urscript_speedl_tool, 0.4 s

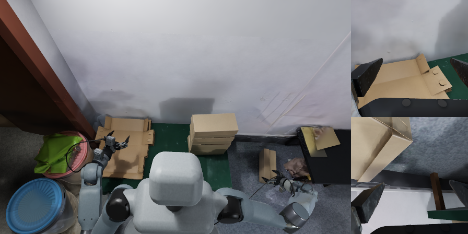R 679 1427 434, -40 67 62, -86 -5 -50, 100. L -298 1090 570, 31 29 91, 95 -1 -32, 101. Camera 1606, 2 85 53, 100 -2 0

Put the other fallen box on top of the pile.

speedl(in_tool([0.019, -0.053, 0.016, 0.32, 0.38, 0.43]), a=5) # right
rq_move(0) # right
speedl(in_tool([0.000, 0.000, 0.000, 0.00, 0.00, 0.00]), a=5) # left
rq_move(0) # left
